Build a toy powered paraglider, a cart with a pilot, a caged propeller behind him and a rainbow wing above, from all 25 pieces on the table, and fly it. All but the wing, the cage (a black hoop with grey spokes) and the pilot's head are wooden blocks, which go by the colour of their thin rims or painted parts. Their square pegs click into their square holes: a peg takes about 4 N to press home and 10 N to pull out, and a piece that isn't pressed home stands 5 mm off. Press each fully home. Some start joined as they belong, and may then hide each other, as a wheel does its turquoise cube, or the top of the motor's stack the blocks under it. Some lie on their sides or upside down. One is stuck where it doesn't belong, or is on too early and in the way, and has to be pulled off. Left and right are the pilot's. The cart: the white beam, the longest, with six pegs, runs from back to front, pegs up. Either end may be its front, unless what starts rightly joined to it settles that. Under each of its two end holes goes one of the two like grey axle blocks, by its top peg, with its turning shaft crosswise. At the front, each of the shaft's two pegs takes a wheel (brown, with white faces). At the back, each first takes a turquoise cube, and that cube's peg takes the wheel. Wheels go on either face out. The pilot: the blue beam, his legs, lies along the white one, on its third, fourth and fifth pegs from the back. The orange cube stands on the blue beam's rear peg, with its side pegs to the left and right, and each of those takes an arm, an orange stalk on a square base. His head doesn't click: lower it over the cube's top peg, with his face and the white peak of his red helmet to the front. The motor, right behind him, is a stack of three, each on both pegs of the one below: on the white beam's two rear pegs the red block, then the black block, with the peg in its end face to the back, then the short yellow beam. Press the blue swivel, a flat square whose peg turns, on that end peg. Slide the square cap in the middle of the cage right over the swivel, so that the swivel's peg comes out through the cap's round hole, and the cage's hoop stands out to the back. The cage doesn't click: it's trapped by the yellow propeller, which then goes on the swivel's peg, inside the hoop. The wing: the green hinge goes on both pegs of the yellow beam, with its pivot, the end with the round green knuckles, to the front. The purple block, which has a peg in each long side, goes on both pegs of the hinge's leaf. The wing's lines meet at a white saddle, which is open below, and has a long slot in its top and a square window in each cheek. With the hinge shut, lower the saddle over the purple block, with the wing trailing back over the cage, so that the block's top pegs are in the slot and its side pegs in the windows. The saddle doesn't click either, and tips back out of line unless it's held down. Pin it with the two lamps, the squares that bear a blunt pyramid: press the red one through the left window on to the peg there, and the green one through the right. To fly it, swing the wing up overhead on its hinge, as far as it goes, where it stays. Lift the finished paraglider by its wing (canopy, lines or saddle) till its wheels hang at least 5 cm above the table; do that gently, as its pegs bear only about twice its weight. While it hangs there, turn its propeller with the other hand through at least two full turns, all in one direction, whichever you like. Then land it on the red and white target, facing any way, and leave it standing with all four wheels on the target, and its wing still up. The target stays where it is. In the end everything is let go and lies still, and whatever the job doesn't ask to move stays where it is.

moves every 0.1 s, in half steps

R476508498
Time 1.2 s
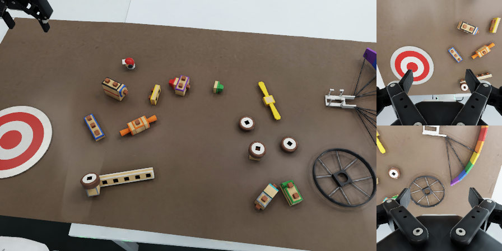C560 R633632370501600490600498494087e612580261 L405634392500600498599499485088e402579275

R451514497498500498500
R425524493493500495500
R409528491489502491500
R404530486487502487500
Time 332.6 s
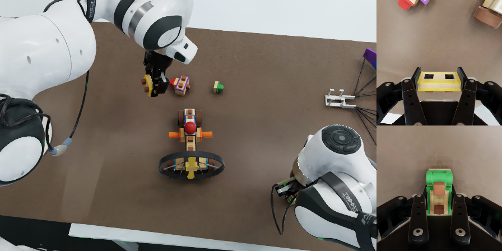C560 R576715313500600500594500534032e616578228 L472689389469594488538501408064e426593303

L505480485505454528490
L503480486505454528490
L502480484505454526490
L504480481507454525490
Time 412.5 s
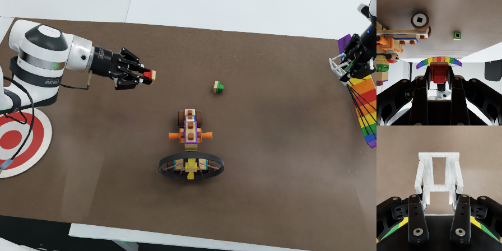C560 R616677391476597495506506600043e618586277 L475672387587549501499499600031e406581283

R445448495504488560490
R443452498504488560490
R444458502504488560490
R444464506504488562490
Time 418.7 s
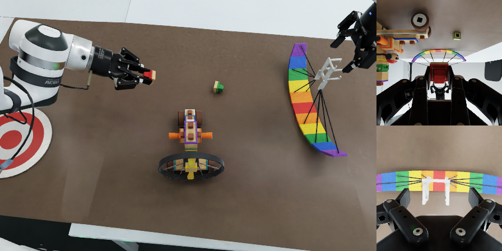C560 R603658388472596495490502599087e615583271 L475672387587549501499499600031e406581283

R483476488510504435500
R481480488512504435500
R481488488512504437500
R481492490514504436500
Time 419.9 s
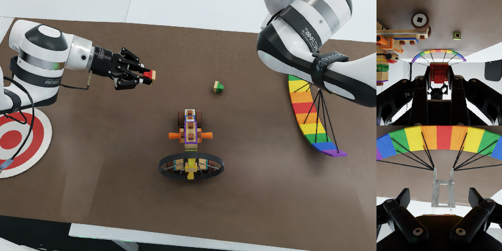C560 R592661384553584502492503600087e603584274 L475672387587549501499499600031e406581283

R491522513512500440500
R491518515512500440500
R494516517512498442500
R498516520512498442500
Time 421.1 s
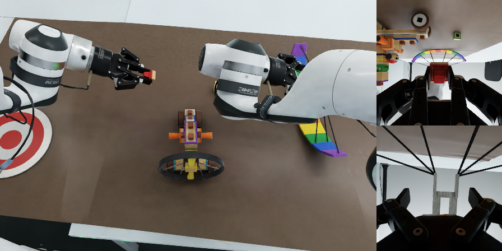C560 R595674384594533503495505600087e592600294 L475672387587549501499499600031e406581283

R500484520512494481500
R500480518513494485500
R496480517513494487500
R492478517511494491500
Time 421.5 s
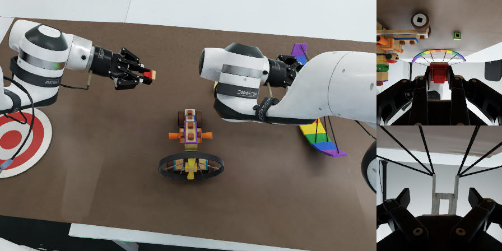C560 R596674384595530503495505600087e591601295 L475672387587549501499499600031e406581283

R492476517511494491500
R492476517511494491500
R492476517511494491500
R491482511509494493500
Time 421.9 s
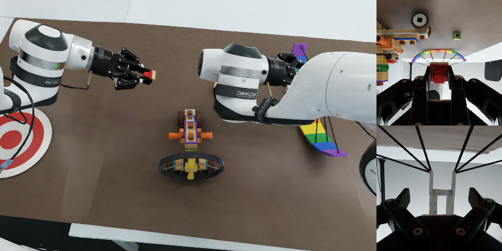C560 R596673385596528505494503600087e590601295 L475672387587549501499499600031e406581283

R493488507506496495500
R496492502
R502496502
R504498500
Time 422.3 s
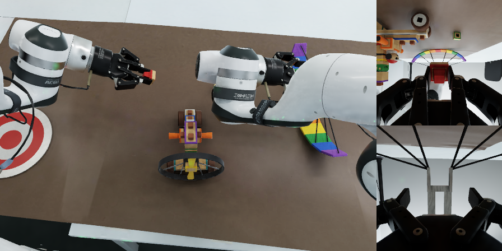C560 R595672386596525507492500600087e589601295 L475672387587549501499499600031e406581283

R504500500
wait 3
R510502501
R520504502500502502500
R530508503
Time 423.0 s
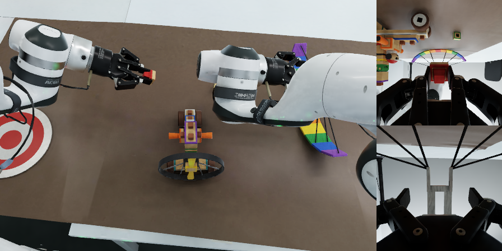C560 R596672386597525507493500600087e589601295 L475672387587549501499499600031e406581283

R536510502
R534512503
R530512501
R524512500
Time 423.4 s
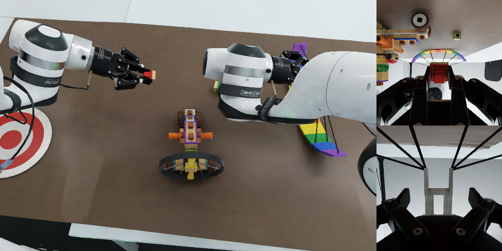C560 R600672387597525505495500600087e590601295 L475672387587549501499499600031e406581283

R522510498
R522508498500494504500
R524506498500494502500
R520504498
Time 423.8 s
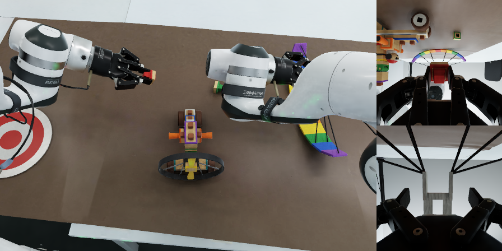C560 R602674387597525505495501600087e591601295 L475672387587549501499499600031e406581283

R514500497
R508500495
R506500495
R506500495
R506500495
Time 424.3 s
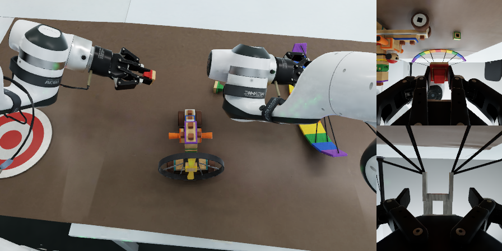C560 R603674387597525505495501600087e592600295 L475672387587549501499499600031e406581283

R506500495
R508498495
R508498497500498502460
R506498497500500502460
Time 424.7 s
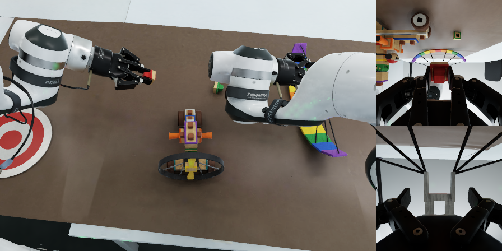C560 R603674387596526507493501600086e592599294 L475672387587549501499499600031e406581283

R502500500500500502460
R498502500500500502460
R496504500500500500460
R496502500500500500460
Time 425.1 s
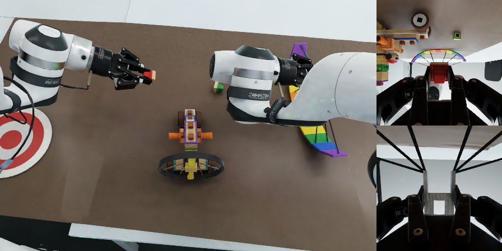C560 R604673387596526507492500600044e593598293 L475672387587549501499499600031e406581283

R496502500500502500460
R496502500500502500460
R496502500500502500460
hold
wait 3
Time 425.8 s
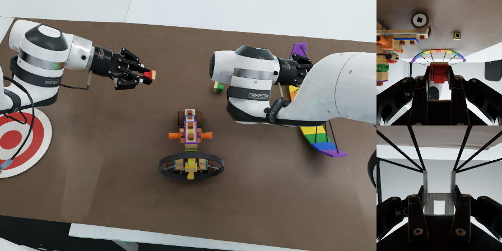C560 R604673387596526507492500600044e593598293 L475672387587549501499499600031e406581283

hold
hold
hold
hold
R500494500
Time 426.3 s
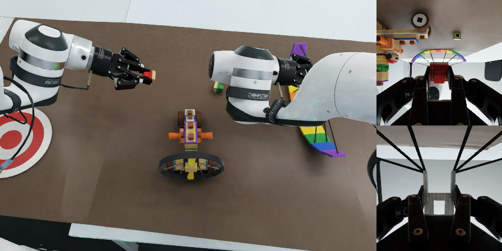C560 R603673387596526507493500600044e592598293 L475672387587549501499499600031e406581283

R500486500
R498468500499500506490
R496450498497498510490
R491426493494494523490
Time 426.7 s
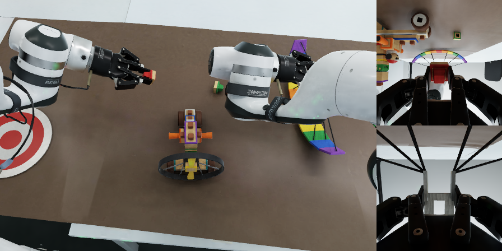C560 R603671388596528507493498600044e593598292 L475672387587549501499499600031e406581283

R488406483493490533490
R481390476490484545490
R475382470491480551490
R468386463491476551490
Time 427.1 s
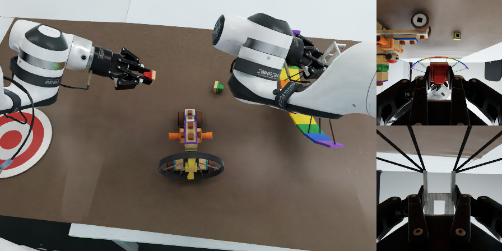C560 R598657387587548509490500599044e596590282 L475672387587549501499499600031e406581283

R461396456491472551490
R455412448489470549490
R450422445489470547490
R444430441488468545490
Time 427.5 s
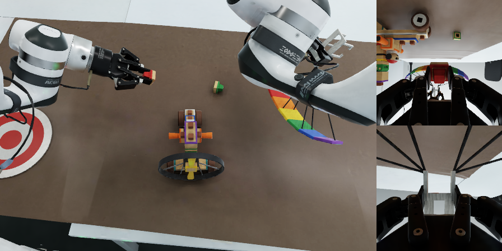C560 R589643382570570515479500598044e598582267 L475672387587549501499499600031e406581283

R438434442488468545490
R436442442488468541490
R436448442488468539490
R455462456491474529490
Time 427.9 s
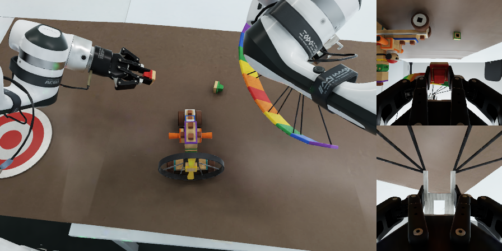C560 R577635374552584517466501594044e599579257 L475672387587549501499499600031e406581283

R453466456491472529490
R447468455489470531490
R454472460493474527490
R447468457493472527490
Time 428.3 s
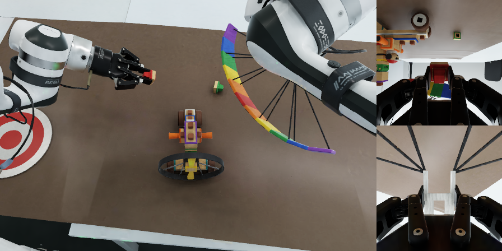C560 R569632369538591516456502590044e599578252 L475672387587549501499499600031e406581283

R437468452491468529490
R443472457490472525490
R441470456490470525490
R435472452489468527490
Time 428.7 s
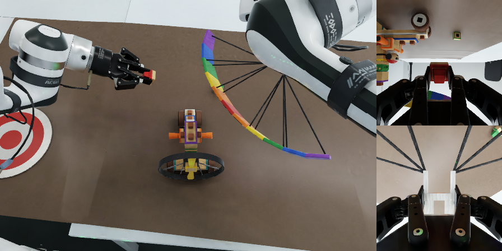C560 R558630363524596514445502583044e599578249 L475672387587549501499499600031e406581283

R445476455490470523490
R443478451488468523490
R438480446486466522490
R447482451488470519490
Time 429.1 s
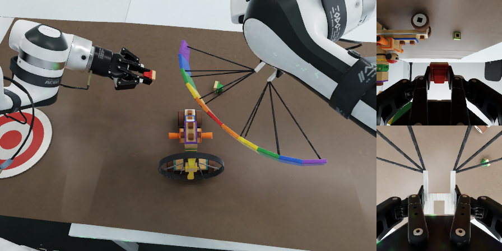C560 R549630358514599510435501576044e600578248 L475672387587549501499499600031e406581283

R443484449486466520490
R436488446484464520490
R447488455486468518490
R441492456486464518490
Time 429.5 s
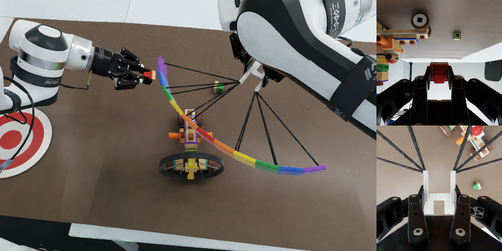C560 R539629350504600503423502564044e599578248 L475672387587549501499499600031e406581283

R433498454484462518490
R442500466485466516490
R436506464483464514490
R430510463481458514490
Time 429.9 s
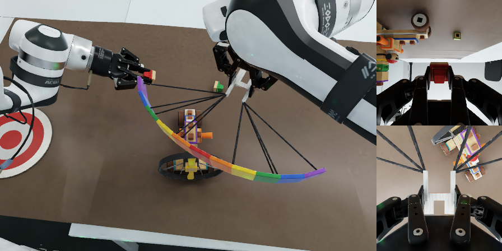C560 R530631344499600495413502550044e599578249 L475672387587549501499499600031e406581283

R443508472485466514490
R439512470483462514490
R434518466483458512490
R428526461481450512490
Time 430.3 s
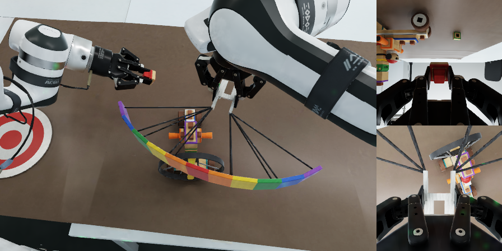C560 R522635338497599487406502533044e597579254 L475672387587549501499499600031e406581283

R424532459481446510490
R428538463481448510490
R432542467483452508490
R441546472487462507490
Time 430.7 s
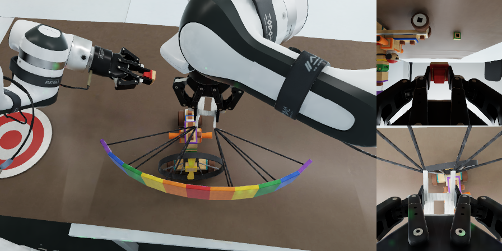C560 R512642332500598478400502509044e594581260 L475672387587549501499499600031e406581283

R449546477491470507490
R466532485495480507490
R473530493499488506490
R480528498501492506490
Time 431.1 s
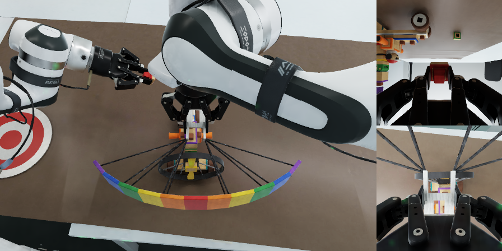C560 R507648329502596473400502501044e592582264 L475672387587549501499499600031e406581283

R482530500503494506490
R486526499503496506490
R490526499505496506490
R494522501505496506490
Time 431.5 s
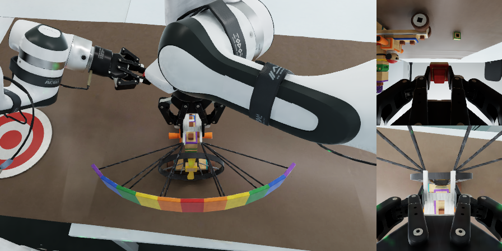C560 R505651329502596473400502500044e591583265 L475672387587549501499499600031e406581283

R494522501505496506490
R496522500505496506490
R496516500505496506490
R496516500505496506490
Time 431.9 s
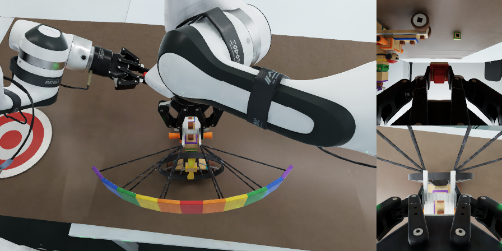C560 R505655329502596473400502500044e591583265 L475672387587549501499499600031e406581283

R498516500505496506490
R498512500505496506490
R498508500502496504490
R498504500502496504490
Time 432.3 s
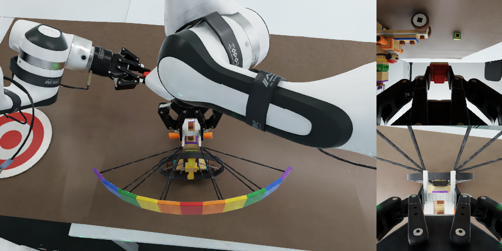C560 R505656329502596473400502500044e591583265 L475672387587549501499499600031e406581283

R498502502505496506490
R498502502505496506490
R498506502505496506490
R500510500504496504490
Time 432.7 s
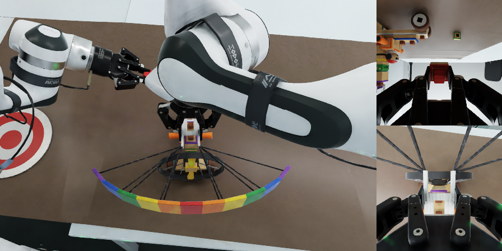C560 R504657329501596473400500498044e591583265 L475672387587549501499499600031e406581283

R502508498
R504504498
R504500500
R506500501
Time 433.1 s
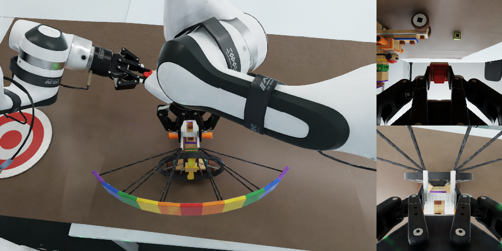C560 R504658329501596474400500498044e591583265 L475672387587549501499499600031e406581283

R506500501
R506500501
R506498499
R506498499
